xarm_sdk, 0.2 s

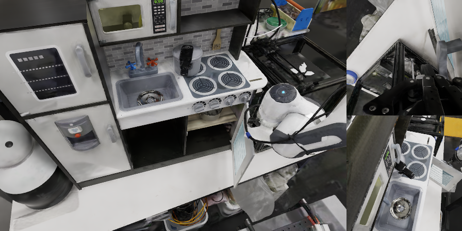R 477 -45 390, 23 -24 -94, 71 71 -1, 0. Camera 66 474 1151, 61 -19 -77, -30 -95 0
arm.set_servo_cartesian([477.2, -45.2, 390.1, -179.4, 19.5, 135.1])
arm.set_gripper_position(0)

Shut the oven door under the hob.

arm.set_servo_cartesian([494.0, 5.5, 392.6, -180.0, 24.3, 135.9])
